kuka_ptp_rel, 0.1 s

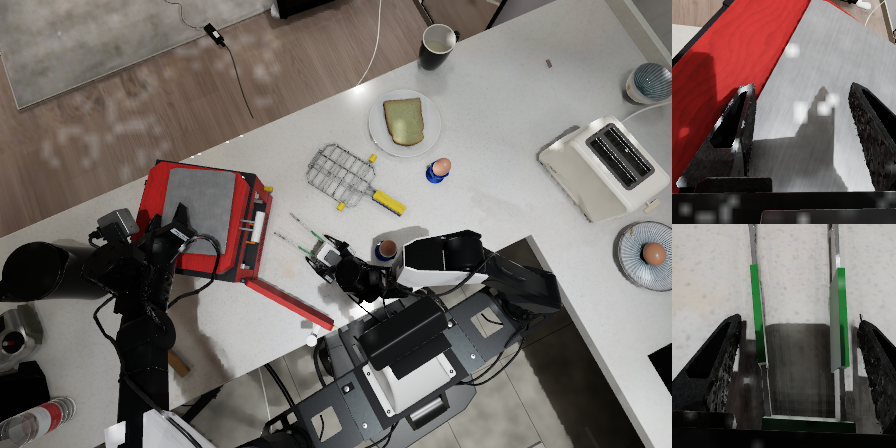R joints 58 131 -53 -61 -38 5, 340 40 19, 80 30 -52, 35 -94 0, 68. L joints -7 96 -88 6 -9 -10, 516 253 260, 81 -29 -52, -15 -94 29, 54. Camera 246 45 865, 15 -9 -98, -50 -86 0

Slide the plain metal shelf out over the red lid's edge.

R: GRIP(68.0)
L: PTP_REL {A1 -1.29, A2 -0.22, A3 0.55, A4 -0.40, A5 1.29, A6 -0.32}
